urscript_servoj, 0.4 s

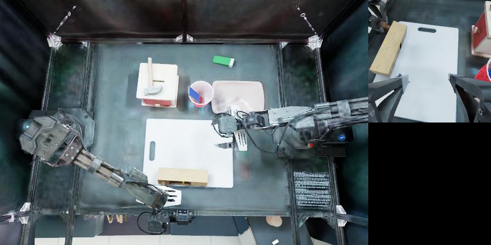R joints 2 -24 49 6 22 -9, -27 -116 154, -9 67 -73, 99 14 0, 61. L joints -31 25 -2 0 66 60, -228 74 56, 0 0 -100, -4 -100 0, 28. Camera -176 -12 974, 23 1 -97, 1 -100 -1
servoj([0.0435, -0.4167, 0.8467, 0.1069, 0.3763, -0.1581]) # right
rq_move(3) # right
servoj([-0.5407, 0.4416, -0.0354, 0.0023, 1.1511, 1.0532]) # left
rq_move(140) # left

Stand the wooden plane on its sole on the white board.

servoj([-0.4302, 0.3233, 0.0313, 0.0055, 1.2036, 1.1614]) # left
rq_move(153) # left
